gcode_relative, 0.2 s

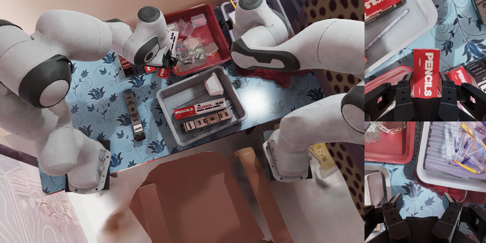R 330 -249 194, 6 -17 -98, 35 -92 18, 66. L 329 73 138, 1 -8 -100, 24 97 -8, 39. Camera -262 28 1201, 31 -1 -95, -6 -100 -1

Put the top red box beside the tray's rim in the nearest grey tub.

T1 G91 G1 X0.0 Y0.0 Z0.0 A0.0 B0.0 C0.0 S66.2
T2 G91 G1 X-20.9 Y-11.0 Z0.0 A0.2 B-0.5 C-8.1 S0.3
